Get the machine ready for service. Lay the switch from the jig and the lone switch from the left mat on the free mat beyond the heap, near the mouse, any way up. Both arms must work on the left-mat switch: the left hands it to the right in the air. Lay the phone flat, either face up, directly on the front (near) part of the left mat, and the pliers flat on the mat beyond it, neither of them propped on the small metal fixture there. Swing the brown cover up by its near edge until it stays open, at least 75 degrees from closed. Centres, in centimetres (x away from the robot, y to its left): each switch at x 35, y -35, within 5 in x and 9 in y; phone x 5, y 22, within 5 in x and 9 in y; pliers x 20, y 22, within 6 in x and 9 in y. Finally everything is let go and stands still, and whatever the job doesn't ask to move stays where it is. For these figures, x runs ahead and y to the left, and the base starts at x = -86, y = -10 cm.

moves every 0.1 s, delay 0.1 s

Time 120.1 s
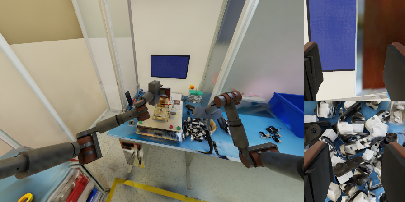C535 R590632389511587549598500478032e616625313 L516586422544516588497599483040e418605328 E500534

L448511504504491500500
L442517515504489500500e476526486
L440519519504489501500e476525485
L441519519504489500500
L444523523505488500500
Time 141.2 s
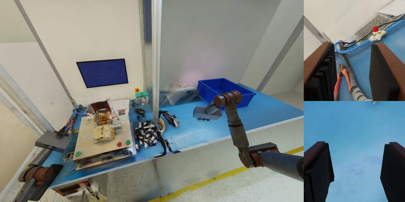C535 R593634387511587549598500478032e619627311 L353639374489510599582557503021e379648229 E500534

L493487547483486475500e515504597
L490491539483486481500
L487498529481486484500
L486502519477484491500
L486502511473484499500
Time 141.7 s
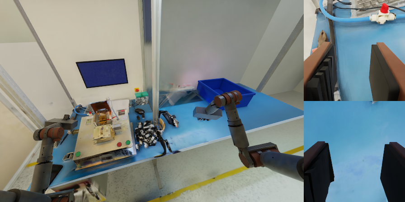C535 R593634387511587549598500478032e619627311 L347639392473553581595526515021e389648275 E500534

L487506506472484501500
L485507504473484501500
L484509502471484501500
L484509502472484502500
L480517500480488503500
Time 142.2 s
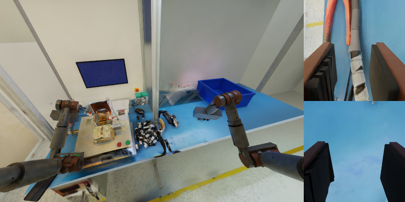C535 R593634387511587549598500478032e619627311 L339646393455584530589538526021e388630308 E500534

L477524498487492503500
L480525496495495503500
L483523496500498503500
L491512498
L497504498
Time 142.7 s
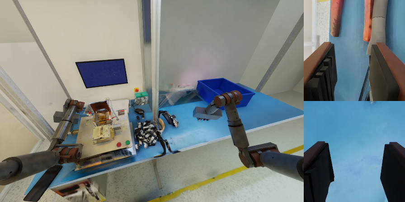C535 R593634387511587549598500478032e619627311 L330657392448585512584547529021e384623314 E500534

hold
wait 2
L495503497495497502500
L490506493490493504500
L489507494490493505500
L490508495491494505500
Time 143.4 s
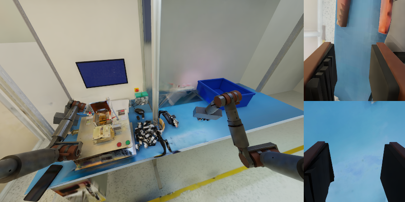C535 R593634387511587549598500478032e619627311 L327660390445583500580553530021e383620316 E500534

L493510497495497502500
L496511500
L501509500498504498500
L506505502497507495500
L509504504496511492500
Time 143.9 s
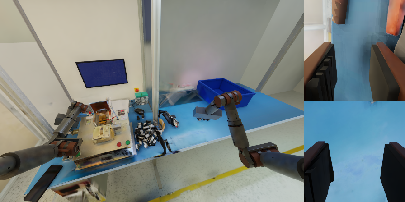C535 R593634387511587549598500478032e619627311 L325665389444583493579556525021e382616319 E500534

L512505504495514489500
L511505503496511491500
L508504503497509493500
L505502502499505496500
hold
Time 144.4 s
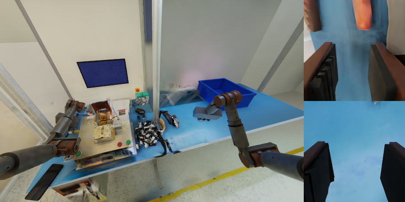C535 R593634387511587549598500478032e619627311 L328666391455589498589545506020e380616319 E500534

hold
hold
L503500504502499499500
L506500509504498499500
L503501512513493497500
L499500516522487494500
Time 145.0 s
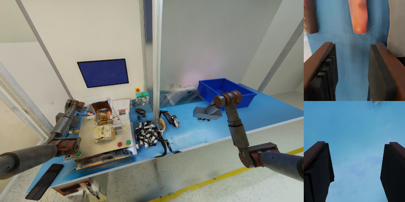C535 R593634387511587549598500478032e619627311 L329666393457590502590543512020e381616319 E500534

L497501514518489495500
L497502511512492496500
L496501514507496498500
L494502515
L494501515
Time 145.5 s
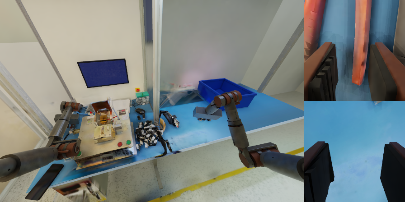C535 R593634387511587549598500478032e619627311 L327667401461590518589531534020e382619316 E500534

L495500516
L498499510
L499499502
hold
hold
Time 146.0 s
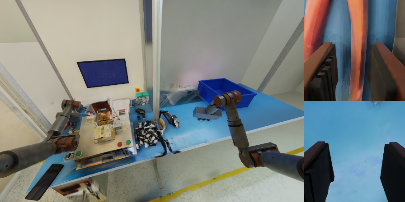C535 R593634387511587549598500478032e619627311 L326667406461590518589531534020e380614320 E500534

L502501502500501500480
L503502503499502500480
L501501501499501500490
L500500501500500499490
L500500500500500500490
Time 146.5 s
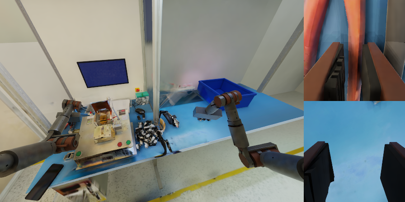C535 R593634387511587549598500478032e619627311 L326667406461590518589531533010e380613321 E500534

hold
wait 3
L502490501
L502480501
L502476501
L502475501
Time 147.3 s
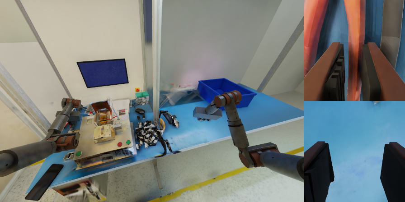C535 R593634387511587549598500478032e619627311 L327664406462591517589531532010e380612321 E500534

L501486501
L500496501
hold
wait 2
L506490500500503500490
L514481500500507500490
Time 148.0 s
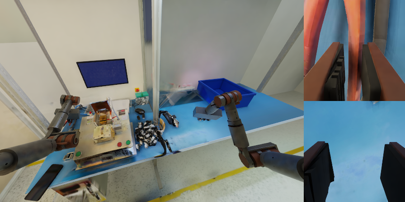C535 R593634387511587549598500478032e619627311 L328658406463591518590531532010e381611322 E500534

L525469496500512500490
L533461491500516500490
L531470473500517498490
L527479457501518497490
L523486450500517497490
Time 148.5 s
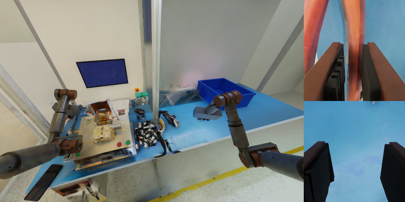C535 R593634387511587549598500478032e619627311 L343641399470591527595530506010e385618319 E500534

L523488448500517497490
L521489447501517497490
L519490445501517497490
L510495451501521497490
L501500457502526497490
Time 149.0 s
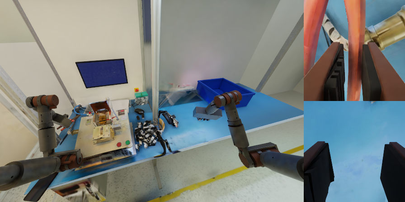C535 R593634387511587549598500478032e619627311 L354635370487593535593524472010e385630306 E500534

L493505461503529497490
L489507464504531497490
L487510466504532497490
L486513468504532497490
L489524474503524500490
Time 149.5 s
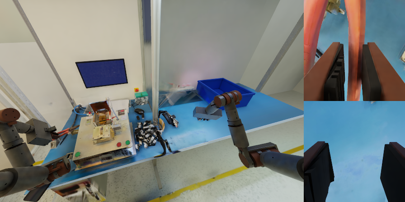C535 R593634387511587549598500478032e619627311 L351638351516590541563523425010e374637292 E500534

L490534477502516503490
L496546485501507506490e499522447
L500552495500499508490e512523448
L503544495499500506490
L503529497500500503490
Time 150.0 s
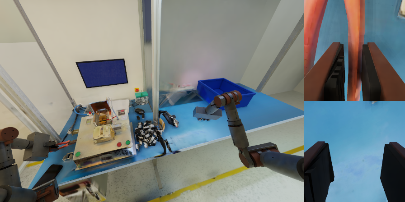C535 R593634387511587549598500478032e619627311 L347660343515590540546529416010e372645271 E500534

L501518499
L501514499
L500507499
L500502499e505500503
Le504500505
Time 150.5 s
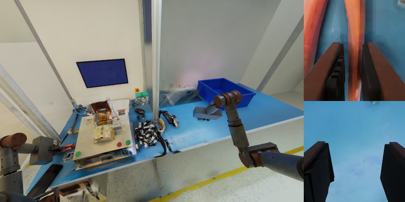C535 R593634387511587549598500478032e619627311 L348667343513590541545531416010e376648265 E500534

hold
hold
hold
L500500500500500500514
L500500500500500500508
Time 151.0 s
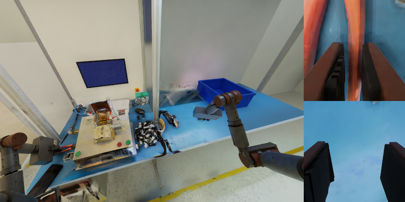C535 R593634387511587549598500478032e619627311 L348667343513591540544531416014e377648266 E500534

hold
hold
hold
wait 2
L500492498500501500500
L499483495500502500500
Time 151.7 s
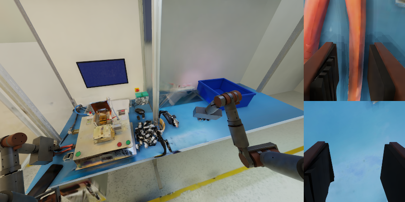C535 R593634387511587549598500478032e619627311 L348667343514591540544531416019e376648266 E500534

L497476494500503500500
L496473493500504500500
L496475495500503501500
L497478496501503501500
L499489498
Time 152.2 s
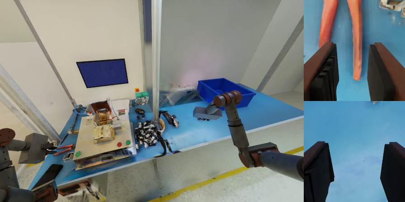C535 R593634387511587549598500478032e619627311 L347655339516591539539530413019e371645271 E500534

L499497500
hold
hold
hold
hold
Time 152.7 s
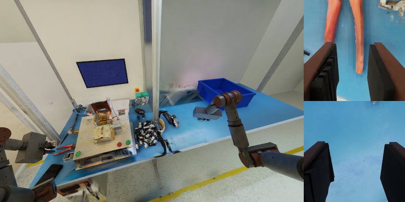C535 R593634387511587549598500478032e619627311 L347653339516591539539531413019e369644272 E500534

hold
hold
hold
hold
hold
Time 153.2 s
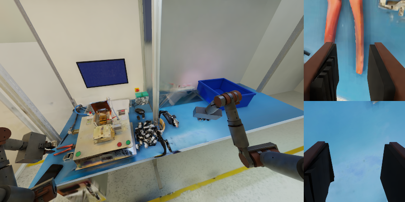C535 R593634387511587549598500478032e619627311 L347653339516591539538531413019e369644272 E500534

hold
hold
hold
hold
hold
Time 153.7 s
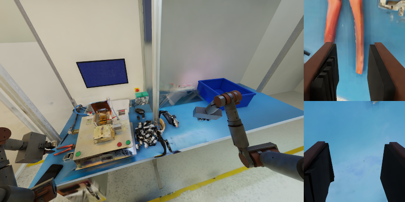C535 R593634387511587549598500478032e619627311 L347653339516591539538531413019e369644272 E500534

done
